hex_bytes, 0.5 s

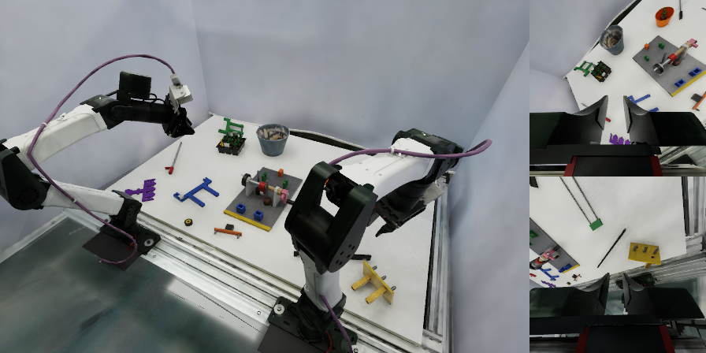R 267 516 438, 5 97 26, 50 20 -84, 27. L -243 426 779, 73 41 55, 42 36 -83, 32. Camera 692, -1 63 77, 100 1 0

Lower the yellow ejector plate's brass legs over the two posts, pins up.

7C7A9D8FC6835378ECB09800800800800800800A02
